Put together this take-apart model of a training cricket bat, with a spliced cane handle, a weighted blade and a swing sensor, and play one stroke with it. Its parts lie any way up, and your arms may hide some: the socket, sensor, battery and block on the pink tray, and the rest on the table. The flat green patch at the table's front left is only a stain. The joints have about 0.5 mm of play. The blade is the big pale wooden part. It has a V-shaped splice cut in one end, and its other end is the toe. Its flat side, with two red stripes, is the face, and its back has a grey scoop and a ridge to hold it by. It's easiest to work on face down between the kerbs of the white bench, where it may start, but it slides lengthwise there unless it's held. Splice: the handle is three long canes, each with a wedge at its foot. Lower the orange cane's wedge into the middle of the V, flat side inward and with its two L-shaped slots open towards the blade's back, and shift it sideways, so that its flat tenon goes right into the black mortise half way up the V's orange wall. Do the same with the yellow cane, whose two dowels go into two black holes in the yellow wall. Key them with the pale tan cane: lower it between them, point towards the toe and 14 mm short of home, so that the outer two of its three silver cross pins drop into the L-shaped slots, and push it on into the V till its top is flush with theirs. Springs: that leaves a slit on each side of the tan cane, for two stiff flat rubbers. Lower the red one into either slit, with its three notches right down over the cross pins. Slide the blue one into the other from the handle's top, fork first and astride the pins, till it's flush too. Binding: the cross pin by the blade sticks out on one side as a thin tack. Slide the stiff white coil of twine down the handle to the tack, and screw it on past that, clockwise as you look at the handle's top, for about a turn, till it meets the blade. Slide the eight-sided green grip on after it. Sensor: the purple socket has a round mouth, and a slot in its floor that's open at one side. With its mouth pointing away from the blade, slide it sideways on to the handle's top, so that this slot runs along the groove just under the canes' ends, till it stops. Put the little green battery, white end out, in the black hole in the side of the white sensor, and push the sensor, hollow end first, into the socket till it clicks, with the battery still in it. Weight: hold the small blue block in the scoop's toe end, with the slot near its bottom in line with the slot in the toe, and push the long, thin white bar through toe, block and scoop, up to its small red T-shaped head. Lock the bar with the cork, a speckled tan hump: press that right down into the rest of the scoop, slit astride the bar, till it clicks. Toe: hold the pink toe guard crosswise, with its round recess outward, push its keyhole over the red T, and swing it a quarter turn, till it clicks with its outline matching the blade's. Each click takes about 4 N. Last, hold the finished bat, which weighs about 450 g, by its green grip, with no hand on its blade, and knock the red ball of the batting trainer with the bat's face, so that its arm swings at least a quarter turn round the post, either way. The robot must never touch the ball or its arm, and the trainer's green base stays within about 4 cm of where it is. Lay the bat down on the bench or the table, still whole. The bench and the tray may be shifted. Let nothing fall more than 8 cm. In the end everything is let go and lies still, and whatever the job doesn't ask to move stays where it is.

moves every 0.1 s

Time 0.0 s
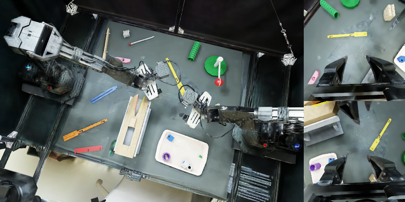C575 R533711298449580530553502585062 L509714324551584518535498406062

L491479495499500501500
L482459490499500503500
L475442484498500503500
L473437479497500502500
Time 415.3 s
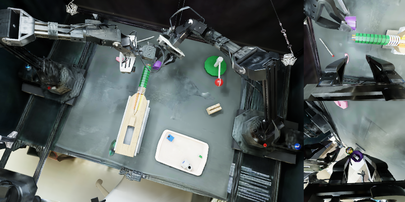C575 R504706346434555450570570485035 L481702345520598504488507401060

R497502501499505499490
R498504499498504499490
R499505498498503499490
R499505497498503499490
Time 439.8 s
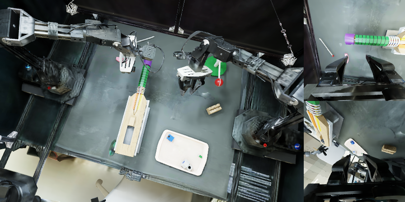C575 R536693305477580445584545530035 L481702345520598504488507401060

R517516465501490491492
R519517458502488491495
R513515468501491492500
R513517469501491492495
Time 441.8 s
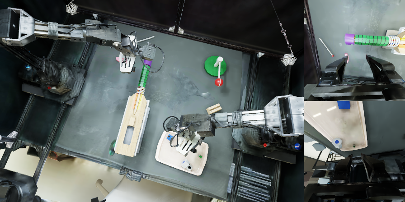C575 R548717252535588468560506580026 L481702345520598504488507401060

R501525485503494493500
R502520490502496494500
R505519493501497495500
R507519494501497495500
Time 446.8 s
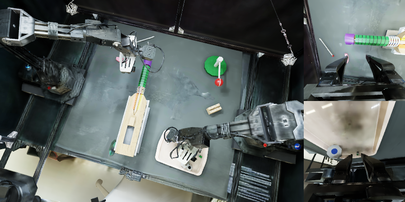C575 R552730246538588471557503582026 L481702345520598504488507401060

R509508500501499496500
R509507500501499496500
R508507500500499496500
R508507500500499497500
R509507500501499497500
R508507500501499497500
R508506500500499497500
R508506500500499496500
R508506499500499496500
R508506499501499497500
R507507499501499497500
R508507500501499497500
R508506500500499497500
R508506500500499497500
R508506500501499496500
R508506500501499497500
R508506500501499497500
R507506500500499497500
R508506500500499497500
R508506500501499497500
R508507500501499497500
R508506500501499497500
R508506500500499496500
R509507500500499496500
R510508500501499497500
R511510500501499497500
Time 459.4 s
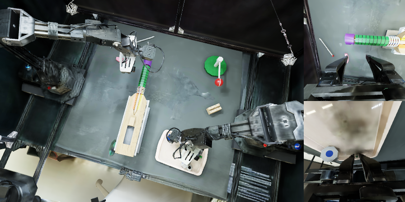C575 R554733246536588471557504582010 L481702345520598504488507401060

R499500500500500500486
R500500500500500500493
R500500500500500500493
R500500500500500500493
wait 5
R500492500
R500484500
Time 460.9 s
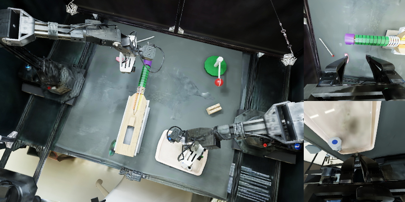C575 R553723246530592474557504582007 L481702345520598504488507401060

R498493492509497516493
R499497492510497518493
R498498492511496520494
R498498492511495520494
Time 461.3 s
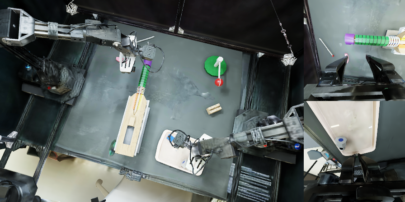C575 R551722244509599487554506584007 L481702345520598504488507401060

R498498492511495520494
R498499493511495519494
R498499493511495519494
R497499493512495520494
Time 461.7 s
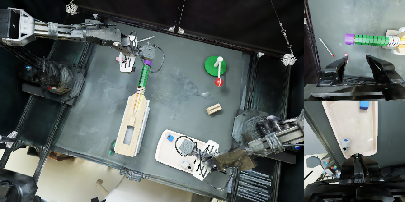C575 R549721242486599501551506586007 L481702345520598504488507401060

R497499492512494520494
R497498493512494520494
R497499493512493520494
R497498494512493519494
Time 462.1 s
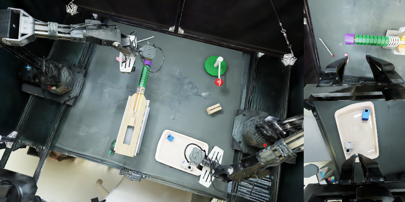C575 R548720240463592514548506588007 L481702345520598504488507401060

R497498493512493519494
R498500494513493519494
R498501494514493519494
R498500494515493518494
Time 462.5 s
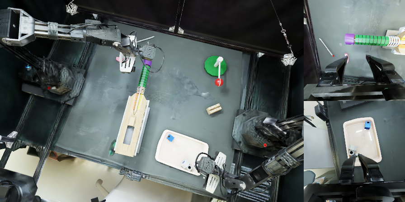C575 R546719237441577524543505590007 L481702345520598504488507401060

R497499495515494518494
R497499495514494519494
R498499495514495519494
R498499495514495519494
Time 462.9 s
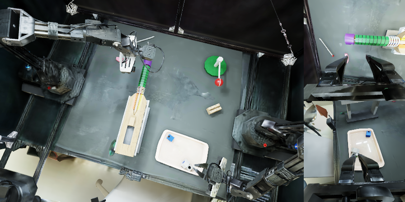C575 R544718235425558532540501592007 L481702345520598504488507401060

R498498495514495519494
R498497495514495520494
R498499495512495516494
R498501495509496512494
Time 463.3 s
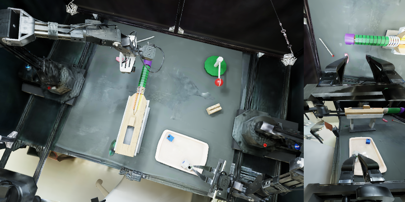C575 R543718234414536536537495593007 L481702345520598504488507401060

R499504496505497507494
R500506498502498504494
R500506498
R500503498
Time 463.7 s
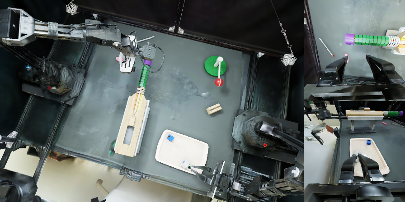C575 R542720234412532536536494593007 L481702345520598504488507401060

hold
hold
hold
hold
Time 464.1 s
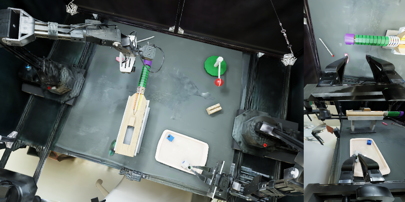C575 R542720234412531536536494593007 L481702345520598504488507401060

hold
hold
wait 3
R501501501
R500502500501500501494
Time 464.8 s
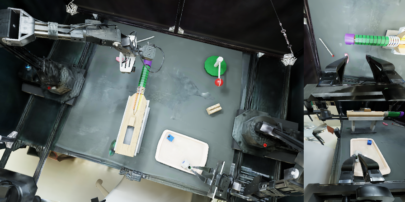C575 R542720233412531536536494593007 L481702345520598504488507401060

R500503500
R499504500502500501494
R499503499
R499503498
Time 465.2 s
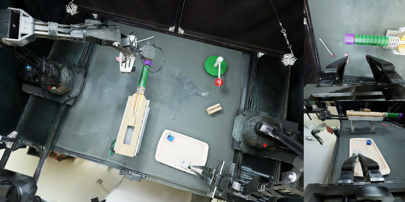C575 R542722234411529536536492593007 L481702345520598504488507401060

R499502497500501501494
R499502498
R499501498
R499500498
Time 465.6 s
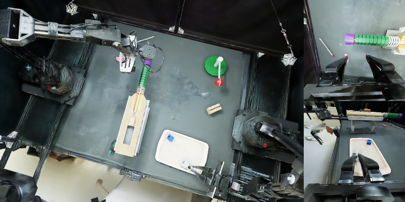C575 R542722234411528537536492593007 L481702345520598504488507401060

R499500498
hold
hold
hold
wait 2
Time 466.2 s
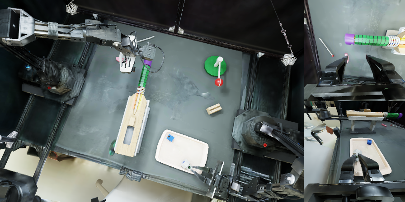C575 R542722233412528537536492593007 L481702345520598504488507401060

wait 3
R499500499
R498500499
R498500499
hold
hold
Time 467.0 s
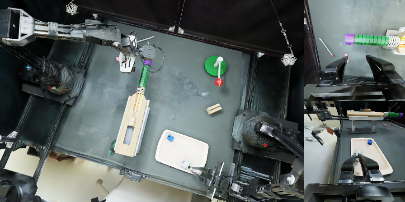C575 R542722233411528537536493593006 L481702345520598504488507401060

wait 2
R499501501
R499501501
R499502502
R499502503
R498502503
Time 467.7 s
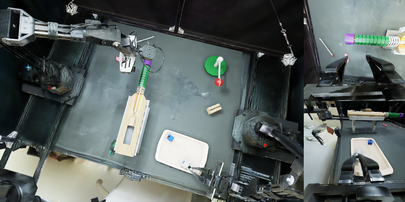C575 R541723232411528536536492593006 L481702345520598504488507401060

R499503503
R499503503
R499503503
R499503503
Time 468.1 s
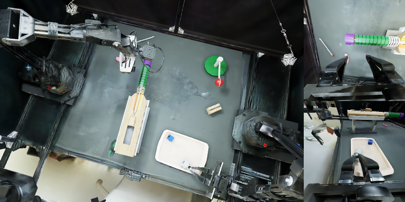C575 R541723233411528536536492593006 L481702345520598504488507401060

R499504503
R499504502
R499504503
R500500500500500500494
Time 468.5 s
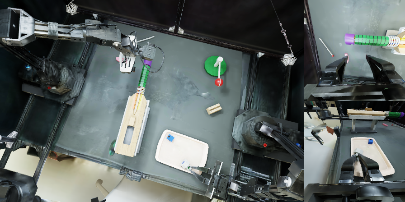C575 R541724233411528536536492593006 L481702345520598504488507401060

R500500500
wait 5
R499499501
R499500501
R499501502
R499501503
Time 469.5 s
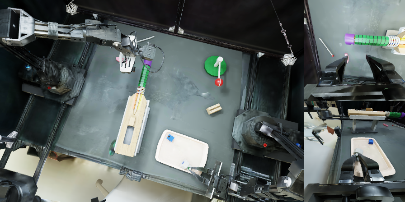C575 R541724232411528536535492593006 L481702345520598504488507401060

R500502503
R500502503
R500503504
R500503503
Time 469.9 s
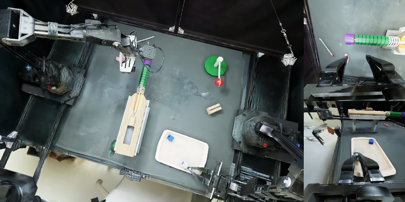C575 R541724232411528535535493593006 L481702345520598504488507401060

R500502504
R500502503
R500502503
R500502504
R500502504
R500501503
R500501503
R500502503
R500502503
R500501503
R500501503
R500501503
R500501503
R500501503
R500501503
hold
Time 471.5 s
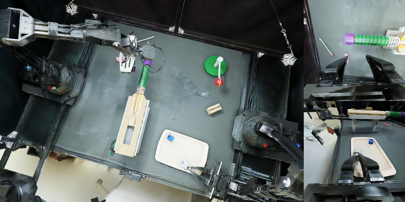C575 R541725233411528536535493593006 L481702345520598504488507401060

hold
hold
R500501501500500500514
R500501501500500500507
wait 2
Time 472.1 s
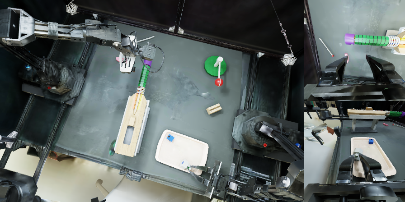C575 R540725233411528536535493593014 L481702345520598504488507401060

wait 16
R501498499
R501495498
R502493497
R502491497
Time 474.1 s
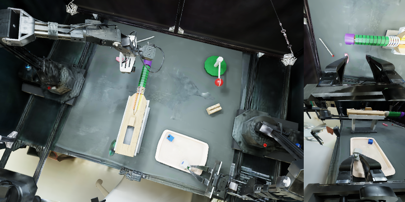C575 R541724233411528537536492593014 L481702345520598504488507401060

R502491496
R503490496
R503492496
R502495496
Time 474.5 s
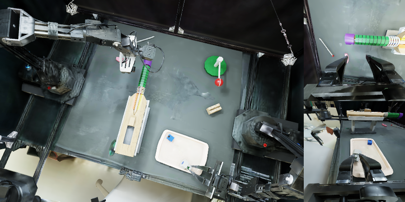C575 R541722233411528537537493593014 L481702345520598504488507401060

R502496496
R501496496
R501497496
R501497496
R501497496
R501497496
R501497496
R501496497
R501498498
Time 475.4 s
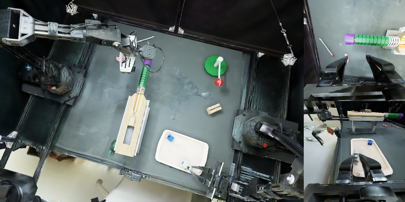C575 R541722233411528536536493593014 L481702345520598504488507401060

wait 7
R499501500
R498503500
R498505500
R498506501
R497507501
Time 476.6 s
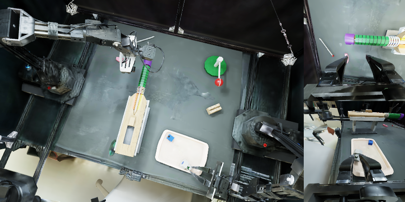C575 R541722232411527536535493593014 L481702345520598504488507401060

R497506500
R497505500
R497504499
R497504499
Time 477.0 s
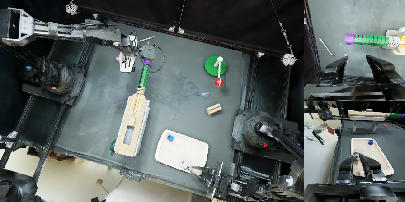C575 R541723232411527535534492594014 L481702345520598504488507401060

R497504498
R496503497
R496503498
R496503497
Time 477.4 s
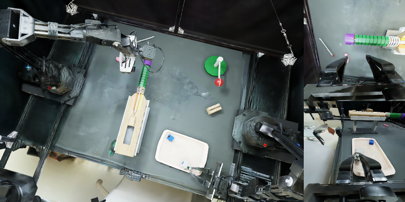C575 R541723231410527535534492594014 L481702345520598504488507401060

R497503497
R497503498
R497503500
R497503500
R498503500
R498503500
R497503500
R497503500
R498503500
R498503500
R497503500
R497503500
R497502500
R497502500
R498503500
R498503500
R497503500
R497503500
R497502500
R497502500
R498503500
R498503500
R497503500
R497503500
R497502500
R497502500
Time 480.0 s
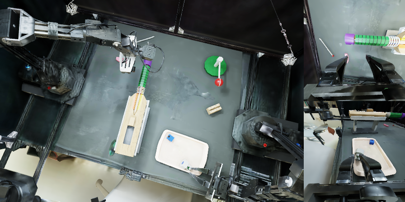C575 R541723231411527535535493594014 L481702345520598504488507401060

R498503500500501500512
R498503500500501500512
R497503500500501499508
R497503500
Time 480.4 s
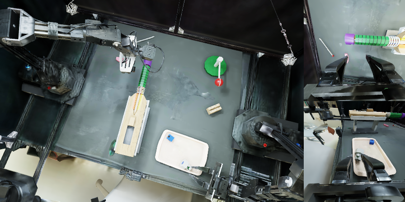C575 R541723231411528535535492594025 L481702345520598504488507401060

R497502499
R497502499
R497502499
R497502500
R497502500
R496503500
R496504500
R495504500
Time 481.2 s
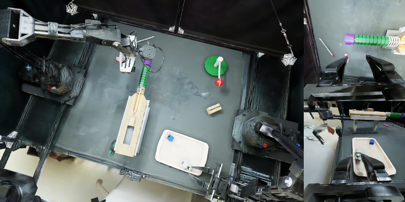C575 R541724231411528535535492593025 L481702345520598504488507401060

R495505500
R495505500
R495505500
R495505500
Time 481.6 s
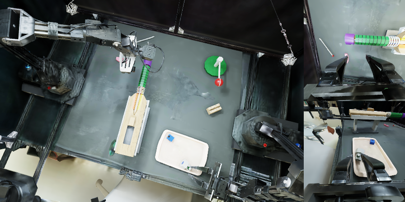C575 R540724231411528535534491593025 L481702345520598504488507401060

R496504500
R496503500
R497503500
R497503500
R497503500
R497503500
R497503500
R497503500
R497503500
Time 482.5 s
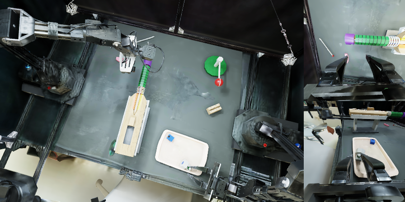C575 R539725231411528536535492593025 L481702345520598504488507401060

R498502499
R500501500
hold
hold
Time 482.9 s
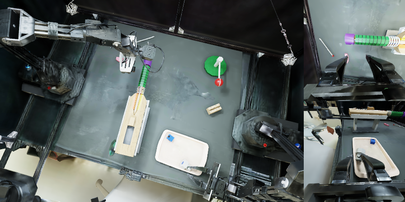C575 R539725231411528536535492593025 L481702345520598504488507401060

hold
hold
hold
hold
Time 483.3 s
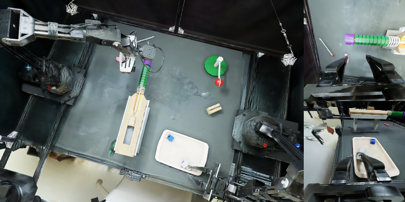C575 R539725231411528536535492593025 L481702345520598504488507401060

R501494499 L499505500493502497500
R503488499 L501509498485503494500
R503476499499501500500 L500512501481502491500
R504468499499503499500 L500512500480500489500
